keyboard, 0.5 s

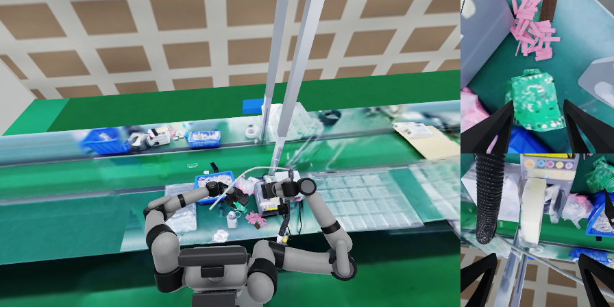R 194 848 465, 5 86 51, -98 13 -13, 89. L 20 1075 491, 38 91 -19, -64 11 -76, 55. Camera 1160, -2 78 63, 100 3 0

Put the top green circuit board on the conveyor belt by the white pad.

R> x1 L> a49 r52 w46 i2 q13 j4 x4
